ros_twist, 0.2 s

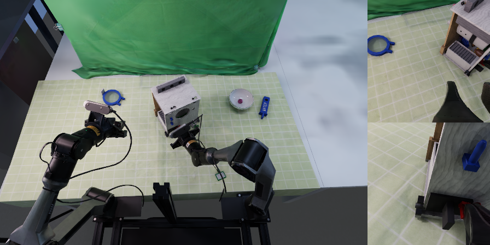R 316 13 62, 78 41 -47, 54 -82 18, 0. L 226 222 288, 69 -25 -68, -31 -95 4, 32. Camera -136 -10 934, 49 0 -87, 1 -100 0

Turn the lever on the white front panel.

right_twist: {linear: {x: 0.003, y: 0.000, z: -0.026}, angular: {x: 0.00, y: 0.00, z: 0.00}}
right_gripper: {position: 0.000}
left_twist: {linear: {x: 0.000, y: 0.000, z: 0.000}, angular: {x: 0.00, y: 0.00, z: 0.00}}
left_gripper: {position: 0.032}
